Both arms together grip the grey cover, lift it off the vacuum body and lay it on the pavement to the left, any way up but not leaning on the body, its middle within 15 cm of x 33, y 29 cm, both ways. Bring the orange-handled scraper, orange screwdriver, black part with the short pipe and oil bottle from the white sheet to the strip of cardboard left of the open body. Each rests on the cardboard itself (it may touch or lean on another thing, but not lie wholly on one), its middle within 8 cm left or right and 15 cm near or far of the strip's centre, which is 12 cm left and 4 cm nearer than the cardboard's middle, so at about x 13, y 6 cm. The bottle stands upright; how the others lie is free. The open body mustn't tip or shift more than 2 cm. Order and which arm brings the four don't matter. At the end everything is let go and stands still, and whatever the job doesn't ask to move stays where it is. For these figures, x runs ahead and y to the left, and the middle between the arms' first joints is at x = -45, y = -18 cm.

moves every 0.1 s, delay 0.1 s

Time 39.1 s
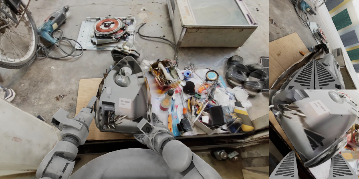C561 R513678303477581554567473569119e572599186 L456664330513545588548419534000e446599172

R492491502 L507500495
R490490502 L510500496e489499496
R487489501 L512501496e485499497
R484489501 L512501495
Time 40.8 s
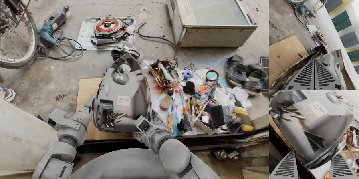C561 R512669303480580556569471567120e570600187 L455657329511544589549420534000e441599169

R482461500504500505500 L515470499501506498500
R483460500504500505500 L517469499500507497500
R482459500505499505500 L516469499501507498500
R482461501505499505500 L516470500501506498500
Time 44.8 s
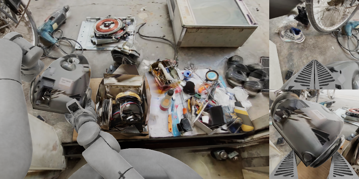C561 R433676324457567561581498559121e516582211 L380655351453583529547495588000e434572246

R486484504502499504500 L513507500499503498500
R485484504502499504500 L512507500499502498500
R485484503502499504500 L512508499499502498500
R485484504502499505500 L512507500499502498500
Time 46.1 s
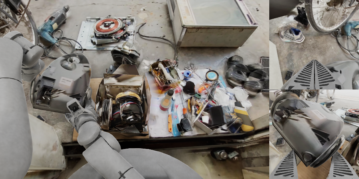C561 R433675325457566561581498559121e517582211 L381654352453583530547495588000e434572246

R487485503502499504500 L513508499498502497500
R487485504501499504500 L513508499498502497500
R486485504501499504500 L513508499499502498500
R486485503502499504500 L512508499499502498500
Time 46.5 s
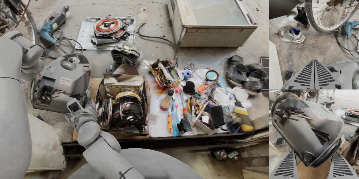C561 R433675325457566561581498559121e517582211 L381654352453583530547495588000e434572246

R486485503502499504500 L513508499498502498500
R486485503502499504500 L513508499498503498500
R485484504502499504500 L512507500499503498500
R485484504502499504500 L512507499499502498500
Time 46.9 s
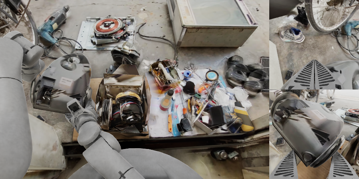C561 R433676325457567561581498559121e517582211 L381654352453583529547496588000e434572246

R486484504502499504500 L512508500499502498500
R486484504502499504500 L513507500499502498500
R486484504502499504500 L513507500499502498500
R485487502501500504500 L513511499498503498500
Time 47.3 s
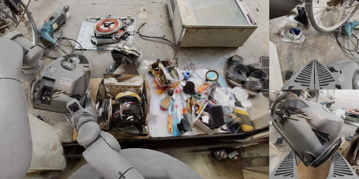C561 R433676325457567561581498559121e516582211 L381655351453583529547496588000e434572246

R485490500501500504500 L512514498498503498500
R484492497500501505500 L512518498498503498500
R485494495500502505500 L513521498498504498500
R486496493500502505500e503502500 L514523495497504498500
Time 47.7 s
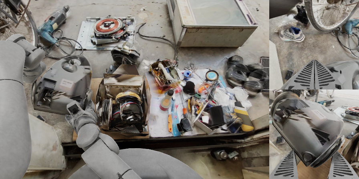C561 R433678323459568561582498557121e516581211 L381658351453584529548497588000e433572246

R486497493500502505500e505504500 L514524494497504498500
R491497498501501504500 L515524495497503497500
R491495500501501503500 L513524494497503498500e503499501
R489494501502501504500 L510521495498502498500e504500501
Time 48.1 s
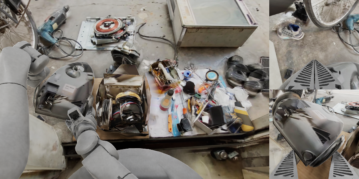C561 R433683318460569560584500555121e517582210 L382664349454584528550499587000e432572246

R488496500502500503500 L514519499500501497500
R489497500502499502500 L512519501502500497500
R489497500502498502500e501498506 L508520501504499497500
R490496501503497501500e502499506 L506522499505499497500
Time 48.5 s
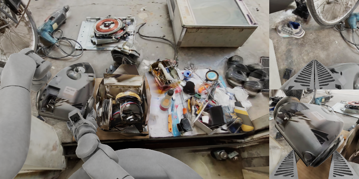C561 R433686316461569561584499555121e515581211 L381670348454584529549497587000e432572246

R496496506503497500500 L507523497505498497500
R494495504 L507519497504498497500
R492495502502498501500 L507514499502499498500
R491494501 L505513499502500499500
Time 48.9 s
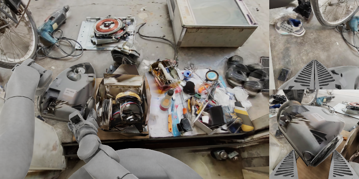C561 R434688317461568562582496557120e516581212 L380676348453582532545491589000e432575243

R490493501 L504513499502501500500
R491493500 L502514497
R491494500e505503502 L501514496501502501500
R492494499 L500512497
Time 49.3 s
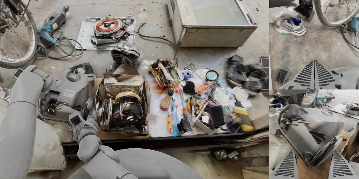C561 R433688316460568562582496557120e515580212 L379679347452581534545489589000e431576242

R498494505 L499511497501501502500
R500500500 L500500500500500500500
R500500500500500500500 L500500500500500500500
L502501502
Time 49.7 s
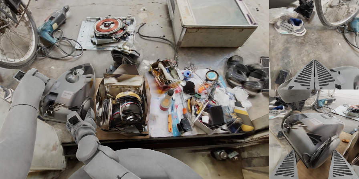C561 R431686317459566562581496558119e517581213 L377681347451580535545489589000e431577241

L502501502
L502500502
L502500502
R500489496 L502497502
R500479492 L501493503
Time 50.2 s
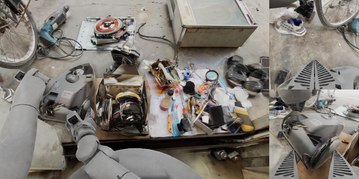C561 R431685317459566563581496558119e519583212 L378680347451580535545488589000e431577241

R502466483 L500485503500498500500
R504456478 L500479503500497500500
R517453475502496496500 L503473505500497499500
R530455475505492493500 L503470505500496499500
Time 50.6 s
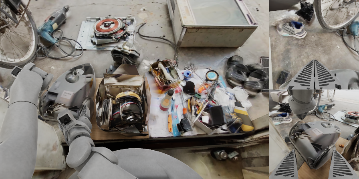C561 R431667312458565563581494559119e531592207 L377674348450580534543489590000e434578241

R543461475507489490500 L509471502501498501500
R550465477508488489500 L515473499501502502500
R560478485505490492500 L524485489501506502500
R566488492501492495500 L526491484501508503500
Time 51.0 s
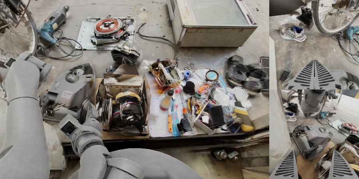C561 R447650303456563564570479569119e552597204 L381662349448578535543488590000e442580238

R572497501500494496500 L528497480500509504500
R572502503500494497500 L527498480500509504500
R572503506501495498500 L527499479500509504500e510520464
R572503506501495498500 L526498479500509504500e504519463
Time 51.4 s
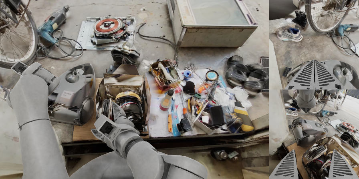C561 R474647303452565560561476575119e579594205 L392657344449574544554488583000e451589226

R571504503500495498500 L522500476499508504500
R572504504500495498500e557467482 L522499477500508504500
R571504503500494498500e550464479 L525500478501509504500
R571506500500494498500 L523502475500509504500e494513460
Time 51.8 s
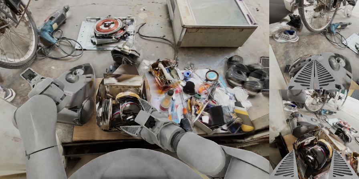C561 R501647305449565556555475580119e604582200 L403655337452571552565490575000e453595212

R572506501500495497500 L520506473500508502500e488512461
R571505501500495498500 L514510471500507501500
R570506502500494498500 L514514471500506498500
R571507502500494498500 L516516472500506496500
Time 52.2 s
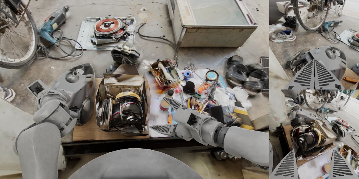C561 R528648306445566552547473584119e619567194 L411656328456569558573490567000e451599197

R559510501501492495500e507489491 L514518472500505495500e486504465
R547513499501490492500e499502495 L512519473500505495500e481502466
R534523491500488490500 L504519472500504496500
R529519496503486488500 L508519473501504495500
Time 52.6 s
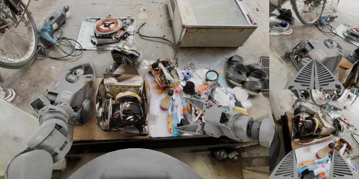C561 R550653306445570545533469589119e622561192 L418663318466571561577484561000e447600184

R526517499504485488500 L508518474501504495500
R525518499503485489500 L507517475501504496500e481496470
R524520500503486489500e489517508 L506515478500503497500e479496474
R523521501503486489500e488519509 L503514480500503498500
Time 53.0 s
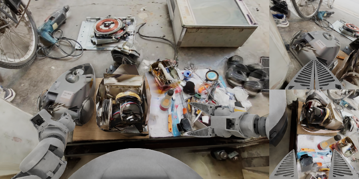C561 R561662304449578537507461592119e620564195 L422670309476572564579477556000e443599172

R520529498500489492500 L502510485500503498500
R520533500498492494500 L503508488500502498500
R514523504498496497500 L502504492
R507512505499498498500 L501502495501501499500
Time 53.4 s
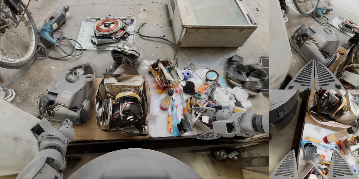C561 R570674303454584529490462592119e615571200 L424674303479573565581475554000e439598166

R503505503 Le492498496
R501502501 Le493499499
hold
R501501498
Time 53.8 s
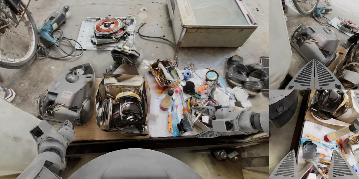C561 R571676305454584528488463592119e613573203 L424674302481573566581474552000e437597164

R501501498
R501501498
R501501499
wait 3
L499512499499500499505
L498523499498501499500
L497536500498502499500
L494545500497502499500
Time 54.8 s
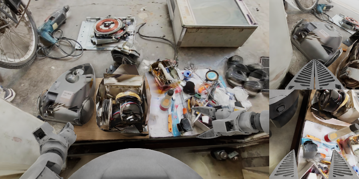C561 R571676304455585528488463592119e613573203 L425682301483574564581474552000e436598165

L491546498497502500500
L492541500498502501500
L493532503
L497523507
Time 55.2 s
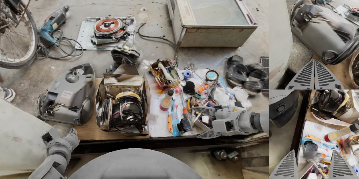C561 R571676304454585528488463592119e613573203 L423700299485577562582475552000e433598170

L497510517502500501500
L497500525503499501500
L497495529503498501500
L499494529503498501500
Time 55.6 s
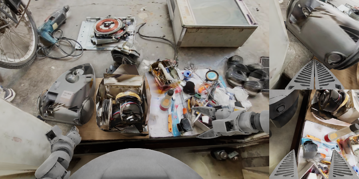C561 R571676304454585528488463592119e613573203 L422705305484576562581475552000e432599177

L498493530503498502500
L497493531504498502500
L493492529503495501500
L489491526502492501500
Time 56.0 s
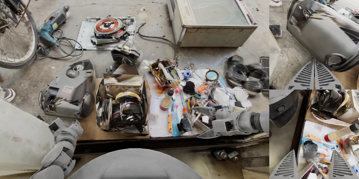C561 R571676304454585528488463592119e613573203 L421705314480574564579474555000e434600184

L495489511503493498500
L503488496505495496500
L513489490506493491500
L521491491506492487500
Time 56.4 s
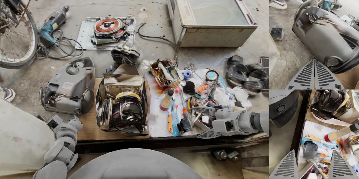C561 R571676304454585528488463592119e613573203 L420701317477572565572468561000e438600185

L532487499508489480500
L540484503510485474500
L541483507510484473500e518499490
L537484508509485475500e511499493
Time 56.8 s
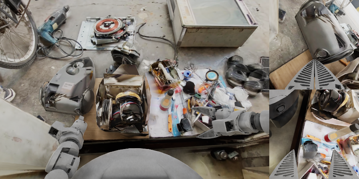C561 R571676304454585528488463592119e613573203 L435695317487570570546442567000e447600179

R499508500 L521490517506489483500
R498516500 L516493528504493489500
R494526501 L507493548503497494500
R493533503 L498495560502499498500e480499556
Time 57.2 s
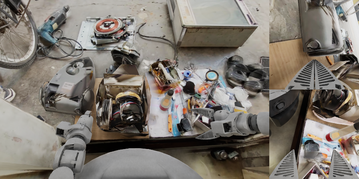C561 R572681304455585528487463592119e611575204 L444693324493568573522429567000e449600183

R490530505500499501495 L490494560e475496557
R488524507501499501495 L480495551502498502500
R487519509 L477492534502494501500
R487517507 L475489520502490501500
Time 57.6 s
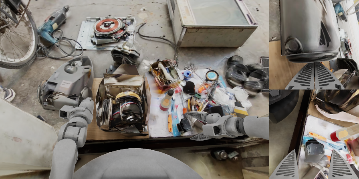C561 R569693305455585527487463592115e603581209 L442694343492567574520429567000e444599202

R490512507 L476490509501490501500
R492508506 L477492504500491501500e496498507
R495503504500500501495 L474492502501491501500e493498506
R497500502500500501495 L471493501501490501500
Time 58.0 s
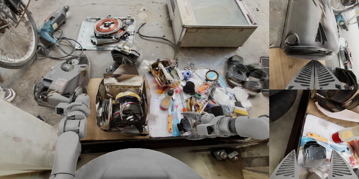C561 R566698307454584528487463592113e598583213 L434691346482567572511428569000e444597207

R499499501500500500490 L473493501500490501500
R499500500500500500490 L476493502500491500500
R500501500500501500490 L476492503501491500500
R501501500500501500490 L476493502501490501500
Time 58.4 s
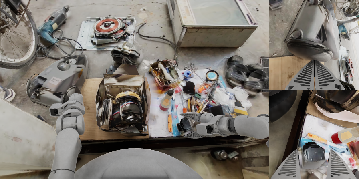C561 R565698307454584528487463592099e597583213 L423690346473567569502428570000e444597209

R500500500500500500490 L482493503501492501500e494496511
R500500500500500500490 L485493504501495501500e491497509
R500500501500500500490 L485496501500497501500
R500499501500500500490 L493496501
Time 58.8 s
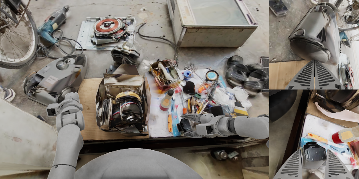C561 R565698307454584528487463592082e597583213 L418689346466566567496428569000e443596212

R499499500500500500490 L496497502
R499500499500500500490 L496497502
R501501499500500500495 L497497502
R500500500500500500495 L497497502
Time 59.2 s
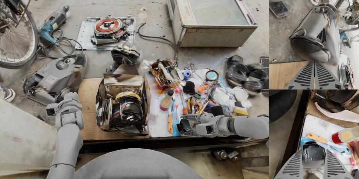C561 R565698307454584528487463592076e597583213 L417688346466567566495428570000e442596212

R500500500500500500495 L498497502
R500500500500500500505 L498498502
L499498501
hold
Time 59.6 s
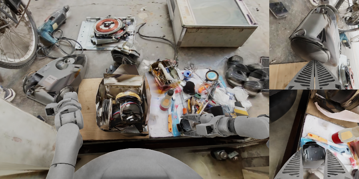C561 R565698307454584528487463592076e597583213 L416688346465567566495428569000e442596212

hold
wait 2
R500488500 L507490499
R500477500 L513481497
R499459502501501502500 L515469500498506506500
